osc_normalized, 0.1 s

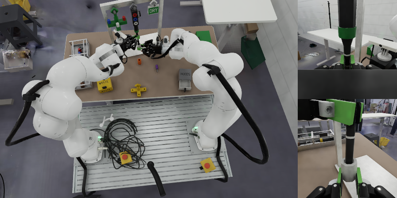R 580 8 122, 28 95 -12, 96 -28 0, 26. L 582 17 227, 60 -79 -13, -79 -61 0, 13. Camera -182 3 1127, 34 -2 -94, -9 -100 -1

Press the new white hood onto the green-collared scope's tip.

[-0.003, -0.001, -0.010, -0.007, 0.004, -0.002, -0.15, 0.001, 0.000, 0.006, 0.000, 0.000, 0.000, 1.00]
